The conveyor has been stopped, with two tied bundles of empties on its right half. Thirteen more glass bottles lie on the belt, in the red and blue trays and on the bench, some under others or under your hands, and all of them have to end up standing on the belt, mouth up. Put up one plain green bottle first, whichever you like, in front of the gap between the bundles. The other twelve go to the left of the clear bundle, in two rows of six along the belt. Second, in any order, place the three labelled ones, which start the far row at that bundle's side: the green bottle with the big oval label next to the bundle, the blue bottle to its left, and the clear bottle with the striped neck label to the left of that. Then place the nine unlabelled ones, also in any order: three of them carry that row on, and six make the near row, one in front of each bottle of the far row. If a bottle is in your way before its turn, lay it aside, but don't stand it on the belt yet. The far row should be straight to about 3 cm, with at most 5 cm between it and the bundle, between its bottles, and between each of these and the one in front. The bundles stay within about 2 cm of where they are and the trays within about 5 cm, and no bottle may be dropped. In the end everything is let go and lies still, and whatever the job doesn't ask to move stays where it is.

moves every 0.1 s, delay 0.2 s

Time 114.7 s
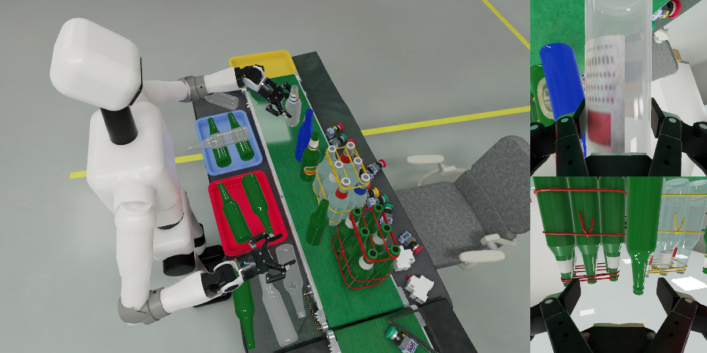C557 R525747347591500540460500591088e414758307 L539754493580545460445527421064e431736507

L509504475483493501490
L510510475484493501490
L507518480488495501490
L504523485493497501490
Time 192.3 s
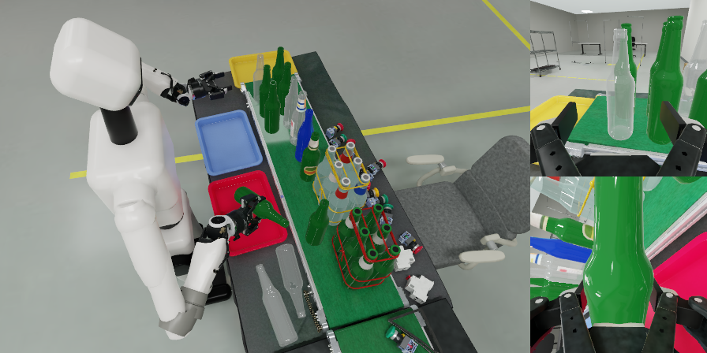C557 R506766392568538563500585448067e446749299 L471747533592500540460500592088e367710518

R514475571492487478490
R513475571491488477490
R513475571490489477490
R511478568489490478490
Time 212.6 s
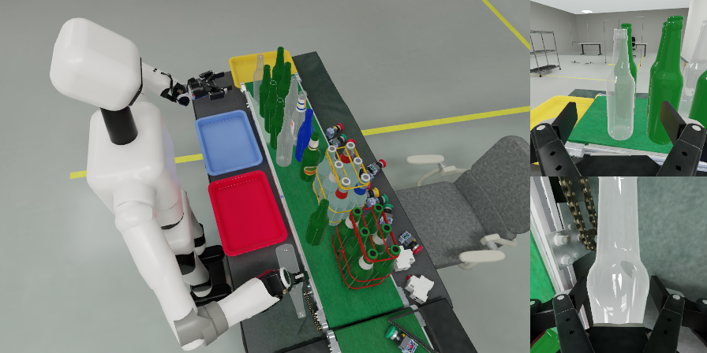C557 R530799335536590525410541482071e459731290 L471747533591500540460500591088e367710518

R500500498499500500460
R501500499499500500460
hold
hold
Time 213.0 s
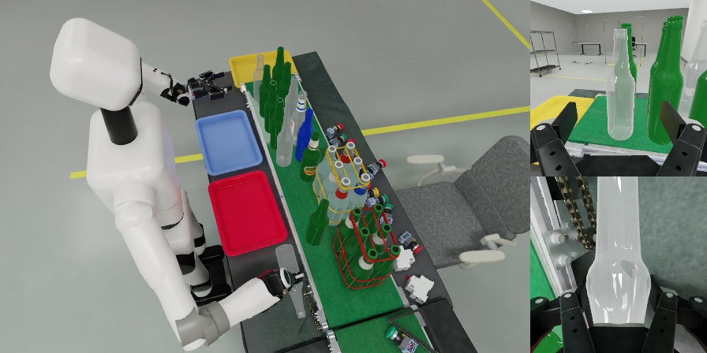C557 R530800335535590525410540482067e460730290 L471747533591500540460500591088e367710518

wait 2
R499495498
R498490498500501500490
R492477501502500498490
R486468504502498496490
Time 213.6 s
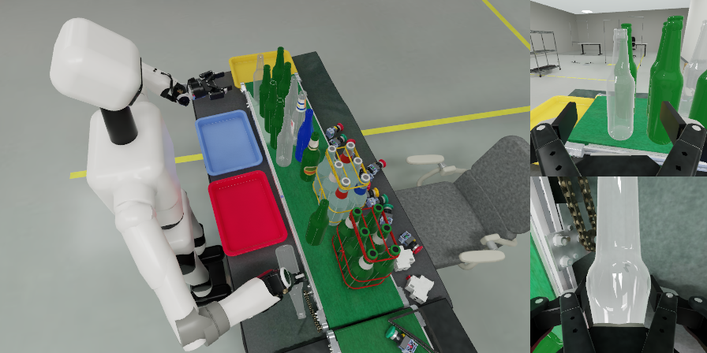C557 R530800334535590524410540481067e460730290 L471747533591500540460500591088e367710518

R483463510500493491490e489471479
R483462517499489488490e490471482
R486464530497483482490
R492465538496479475490
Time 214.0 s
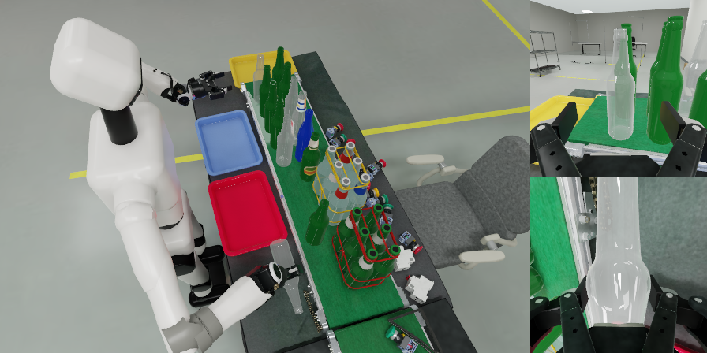C557 R525786337542587526416548476067e456722283 L471747533591500540460500591088e367710518

R492470548496476473490
R493473551496476472490
R494474557496477471490
R496474559495478471490
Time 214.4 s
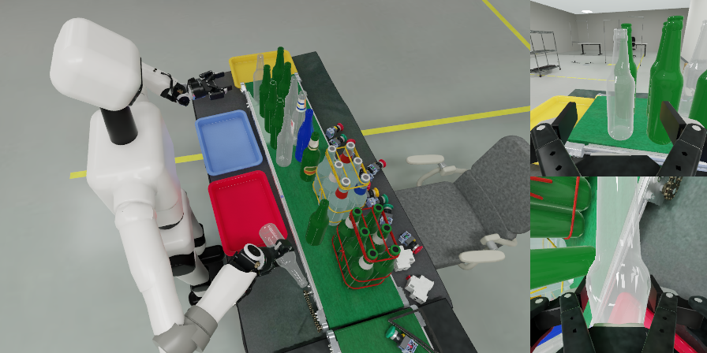C557 R523773351562570535449570450067e455719282 L471747533591500540460500591088e367710518

R498473563493479470490
R498472566492480470490
R499472569491481471490
R501473569489482472490
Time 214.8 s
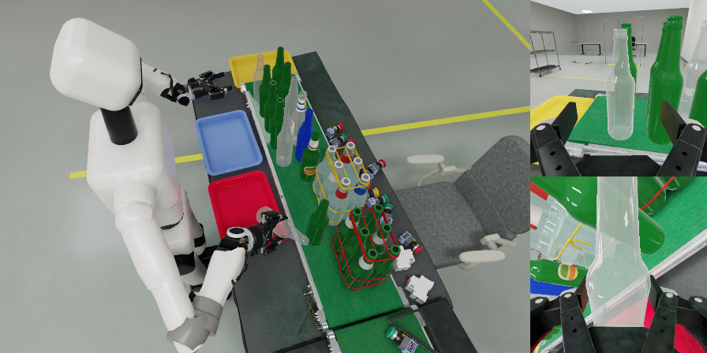C557 R523763374575544549501574433067e460727289 L471747533591500540460500591088e367710518

R504476564488486476490e534512545
R504478560488488478490e533506546
R503483552488491482490
R503487545488493484490
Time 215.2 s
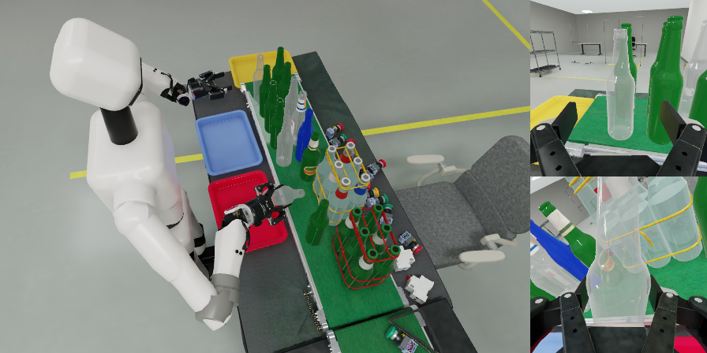C557 R525754400576526560541552425067e473733305 L471747533591500540460500591088e367710518

R503490536491495487490
R503493529493496490490
R502496519495497494490
R501496513497498496490
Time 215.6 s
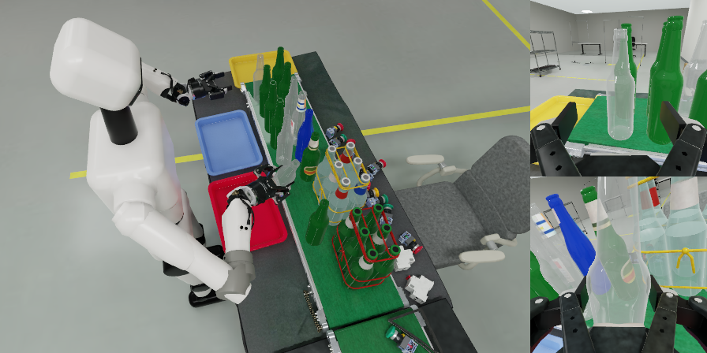C557 R527750414575520563556531423067e483732318 L471747533591500540460500591088e367710518

R500497506
R499498503
hold
hold
